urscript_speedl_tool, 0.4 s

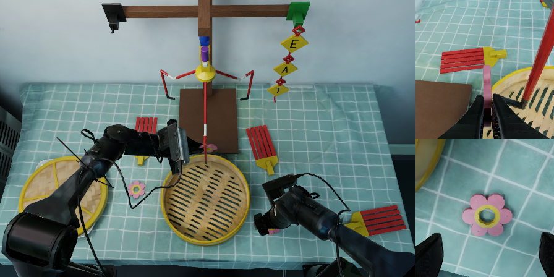R 175 879 148, 1 100 0, 95 -1 31, 77. L -36 752 315, 83 54 16, 14 8 -99, 6. Camera 949, -1 91 41, 100 1 0

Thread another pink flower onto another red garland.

speedl(in_tool([0.000, 0.000, 0.000, 0.00, 0.00, 0.00]), a=5) # right
rq_move(55) # right
speedl(in_tool([-0.001, 0.000, -0.001, 0.00, 0.00, 0.00]), a=5) # left
rq_move(255) # left
